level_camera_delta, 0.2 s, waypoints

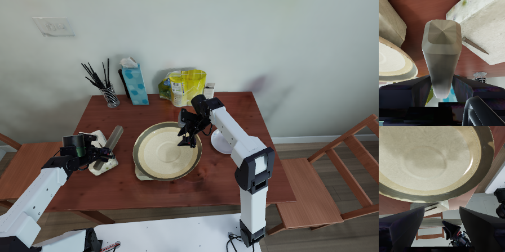R -42 613 425, -64 76 -9, 4 -8 -100, 53. L -372 661 398, 13 73 67, -98 0 19, 30. Camera 831, 0 77 63, 100 0 0

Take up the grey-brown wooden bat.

R485498492503497499501 L530493495503523500470
